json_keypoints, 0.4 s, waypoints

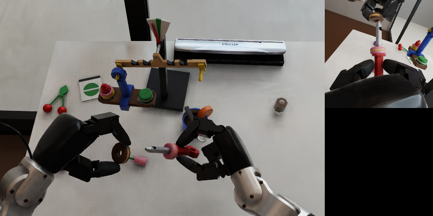R 260 -40 96, 9 96 -26, 95 0 32, 14, tips -12 67 124, -12 90 121, -48 37 56. L 234 60 155, -14 -85 -51, 70 -45 55, 33, tips 23 65 122, 27 106 128, 51 42 48. Camera -3 -26 708, 50 2 -87, -2 -100 -4
{"right": {"points": [249.5, -155.2, 127.9, 243.7, -39.9, 91.0, 276.4, -39.9, 102.0], "thumb": [-12.2, 67.2, 123.7], "index": [-11.9, 89.9, 121.4], "middle": [-48.0, 36.6, 56.2]}, "left": {"points": [251.0, 162.2, 216.0, 252.1, 48.4, 169.7, 215.3, 72.0, 140.6], "thumb": [23.2, 65.3, 122.1], "index": [26.5, 106.3, 127.8], "middle": [50.8, 42.5, 47.7]}}

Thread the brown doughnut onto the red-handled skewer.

{"right": {"points": [249.4, -155.2, 127.7, 250.6, -39.8, 93.3, 269.5, -39.8, 99.7], "thumb": [-12.2, 67.4, 123.6], "index": [-12.0, 90.1, 121.4]}, "left": {"points": [253.9, 137.6, 221.5, 250.2, 20.5, 186.5, 218.5, 39.8, 157.2], "thumb": [23.2, 65.2, 122.1], "index": [26.6, 106.4, 127.8], "middle": [50.8, 42.5, 47.5]}}
